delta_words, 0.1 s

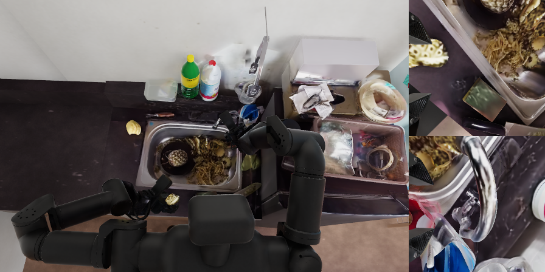R 162 1189 503, 3 84 54, 84 -31 44, 61. L -136 1232 165, 39 91 14, 67 -18 -72, 69. Camera 1329, 1 93 37, 100 -1 0

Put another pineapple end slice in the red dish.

R left 43 down 55 near 12 tipaway 1 cw 1 tipleft 5 open 1 L right 0 tipaway 0 open 1
